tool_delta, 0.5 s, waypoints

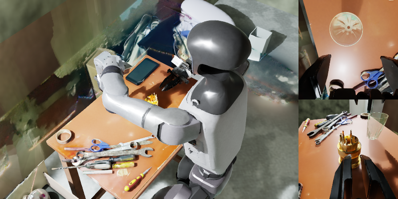R 42 980 912, -77 22 -60, -61 2 79, 12. L -137 938 837, 5 100 6, 72 1 -69, 71. Camera 1049, -1 75 66, 100 1 0

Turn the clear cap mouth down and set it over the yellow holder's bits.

R500500500500500500499 L527486505505515465501
